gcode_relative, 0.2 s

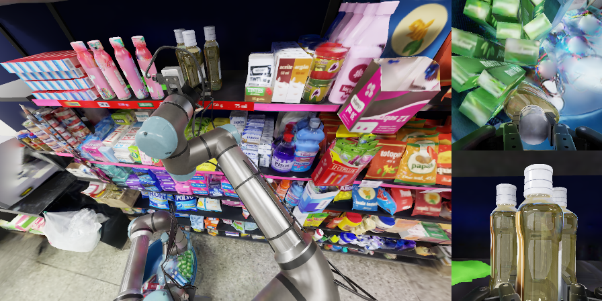R 579 175 1593, 100 2 0, 2 -100 -1, 52. L 331 605 201, 0 0 -100, -41 91 0, 34. Camera 80 -16 1773, 69 16 -70, 15 -99 -8

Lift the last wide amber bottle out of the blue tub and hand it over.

T1 G91 G1 X-0.9 Y-0.2 Z0.7 A-0.2 B-0.4 C-0.5 S68.1
T2 G91 G1 X-0.2 Y0.0 Z9.8 A0.0 B0.0 C0.0 S0.0
